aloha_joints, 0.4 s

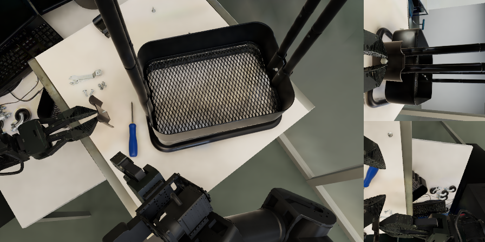R joints -39 -15 70 -140 71 49 92, 315 138 120, 38 58 -72, 59 44 67, 46. L joints -30 88 -61 -108 69 -28 -34, 440 213 121, 47 -87 -11, -88 -48 -1, 12. Camera 226 -4 806, 29 1 -96, 2 -100 0
[-0.519, 1.531, -1.073, -1.885, 1.208, -0.496, -0.595, 0.12, -0.686, -0.258, 1.229, -2.443, 1.242, 0.849, 1.600, 0.48]

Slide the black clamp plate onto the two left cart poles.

[-0.576, 1.433, -1.034, -1.786, 1.184, -0.395, -0.719, 0.00, -0.792, -0.241, 1.204, -2.399, 1.061, 0.967, 1.718, 0.30]
